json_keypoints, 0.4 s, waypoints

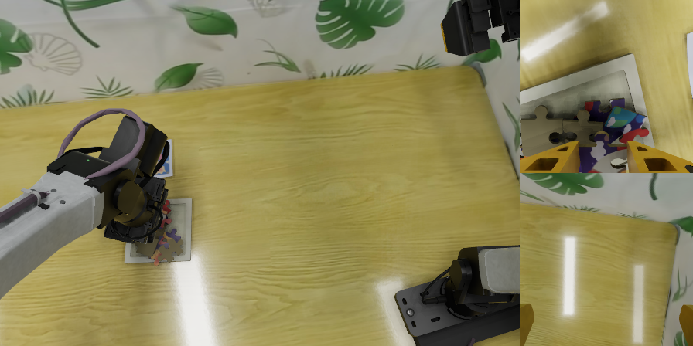R 279 -361 312, 45 0 -89, -2 -100 -1, 94. L 259 134 43, 16 -4 -99, 86 -48 16, 29. Camera -14 23 753, 38 -11 -92, -28 -96 0
{"right": {"points": [225.1, -360.8, 419.3, 280.0, -304.0, 312.5, 277.5, -417.9, 311.4]}, "left": {"points": [239.4, 138.8, 161.5, 280.1, 121.9, 47.3, 238.2, 145.4, 39.3]}}

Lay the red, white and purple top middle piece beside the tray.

{"left": {"points": [245.3, 133.5, 194.9, 279.5, 120.5, 78.4, 240.3, 142.5, 73.3]}}
